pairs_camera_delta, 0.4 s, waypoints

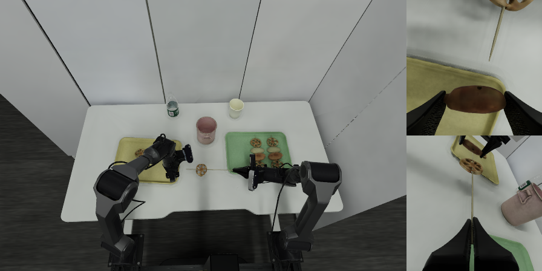R 142 151 1035, -88 -6 48, 1 -99 -11, 1. L -131 145 1046, 3 49 87, 16 86 -48, 72. Camera 1034, 2 -50 -86

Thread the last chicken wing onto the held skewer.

R: position x=+0 y=+0 z=+0 grip=-1 | L: position x=+3 y=-1 z=-3 rotation rx=+0.0 ry=+0.2 rz=+0.1 grip=-2
